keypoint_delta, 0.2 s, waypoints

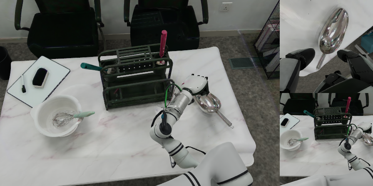R 254 917 539, 47 88 10, 49 -35 80, 43, tips 34 59 159, 32 126 169, 8 89 98, -11 88 90, -30 88 85. Camera 1081, 0 86 51, 100 0 0

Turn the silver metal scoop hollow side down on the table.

R534545479486504504494507488t500501500i500499500
